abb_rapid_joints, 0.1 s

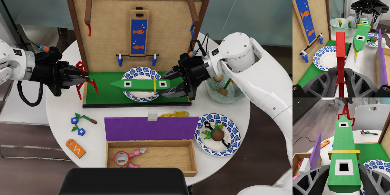R joints -33 -35 33 -86 40 16 70, 436 -112 223, 2 86 -52, 100 -4 -2, 35. L joints -19 -22 35 -98 -75 6 -37, 457 119 252, 27 -83 -49, -95 -32 2, 6. Camera 3 -3 847, 53 -8 -84, -6 -100 6
T_ROB_R: MoveAbsJ [-33.4,-35.0,33.3,-85.6,39.5,16.0,69.8], vmax, fine, tool0;
T_ROB_R: g_MoveTo 35.3;
T_ROB_L: MoveAbsJ [-18.6,-22.1,34.8,-98.4,-75.2,6.0,-37.0], vmax, fine, tool0;
T_ROB_L: g_MoveTo 6.4;

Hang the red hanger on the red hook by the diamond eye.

T_ROB_R: MoveAbsJ [-33.4,-35.0,33.2,-85.6,39.5,15.9,69.8], vmax, fine, tool0;
T_ROB_R: g_MoveTo 0.0;
T_ROB_L: MoveAbsJ [-19.0,-25.3,34.0,-95.0,-74.8,4.5,-42.7], vmax, fine, tool0;
T_ROB_L: g_MoveTo 0.0;
